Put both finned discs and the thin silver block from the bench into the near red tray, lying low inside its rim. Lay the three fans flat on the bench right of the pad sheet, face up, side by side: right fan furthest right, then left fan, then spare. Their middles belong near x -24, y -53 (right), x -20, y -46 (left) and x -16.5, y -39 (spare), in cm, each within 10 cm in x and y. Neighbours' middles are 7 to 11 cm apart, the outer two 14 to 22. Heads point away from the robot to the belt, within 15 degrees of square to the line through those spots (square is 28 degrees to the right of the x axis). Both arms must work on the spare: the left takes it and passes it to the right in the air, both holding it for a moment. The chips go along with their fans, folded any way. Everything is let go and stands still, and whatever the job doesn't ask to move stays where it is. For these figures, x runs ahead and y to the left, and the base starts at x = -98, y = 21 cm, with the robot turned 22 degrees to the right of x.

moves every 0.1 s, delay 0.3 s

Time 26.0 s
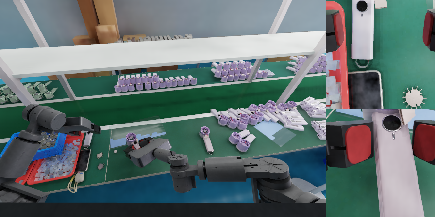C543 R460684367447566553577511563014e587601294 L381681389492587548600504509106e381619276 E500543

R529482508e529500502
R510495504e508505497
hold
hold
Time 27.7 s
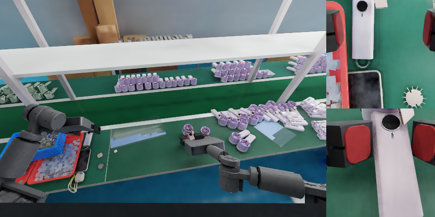C543 R555698389490567573599501513015e626616278 L382681390493587549600504509106e381619277 E500543

hold
hold
hold
R500506501500501500496
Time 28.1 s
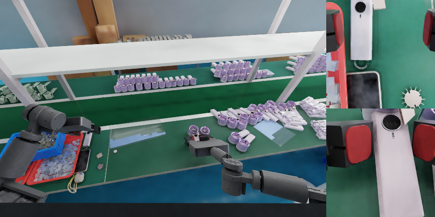C543 R555697390491567574599500512015e626617276 L381681389492587549600504509106e381619276 E500543

R500512501500503500496
R499510501
R498507500
R499506500
R499503500500500500514
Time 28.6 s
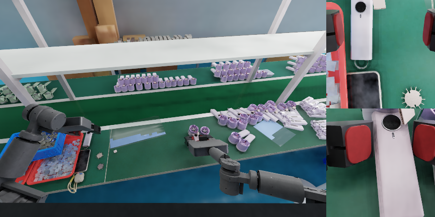C543 R555700391493567574600500510015e625618276 L381681389492587549600504509106e381619276 E500543

R500501500500501500505
R500501500500501500514
R499501500500500500514
R500500500500500500526
